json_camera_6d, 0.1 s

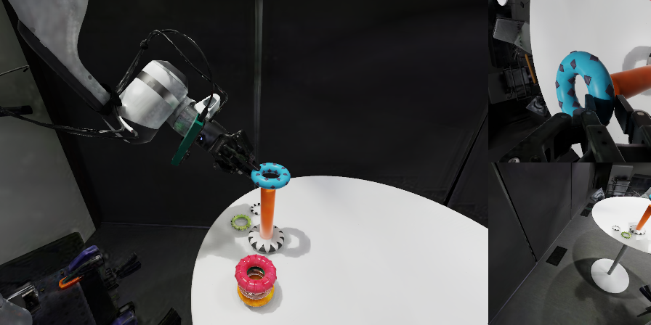R 22 19 604, 78 62 5, -53 61 59, 27. Camera 542, -1 -88 -47
{"arm": {"position": [0.022, 0.019, 0.604], "rotation": [-0.338, 0.483, -0.808, -0.528, 0.613, 0.587], "gripper": 0.027}}

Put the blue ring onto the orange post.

{"arm": {"position": [0.021, 0.028, 0.617], "rotation": [-0.356, 0.446, -0.821, -0.524, 0.633, 0.570], "gripper": 0.014}}
